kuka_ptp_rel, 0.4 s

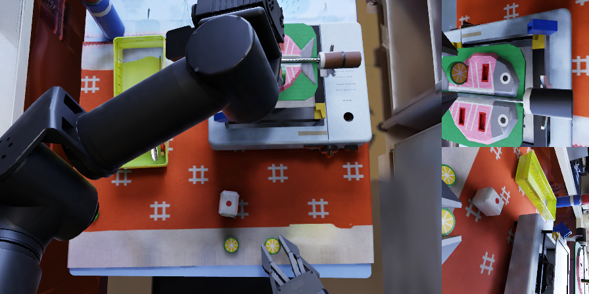R joints -5 -50 97 -103 -25 -28 -53, 169 -81 64, 80 43 -42, 46 -89 -5, 33. L joints -56 5 -64 -82 162 -64 76, 490 -66 225, 4 -35 -94, 100 3 3, 42. Camera 230 11 843, 19 2 -98, 1 -100 -2

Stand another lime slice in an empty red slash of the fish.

R: PTP_REL {A1 -0.55, A2 -5.17, A3 -3.35, A4 -12.14, A5 -12.86, A6 2.86, A7 -0.79}
R: GRIP(0.0)
L: PTP_REL {A1 6.51, A2 10.69, A3 -1.99, A4 -22.49, A5 -7.44, A6 -10.21, A7 -5.52}
L: GRIP(43.2)
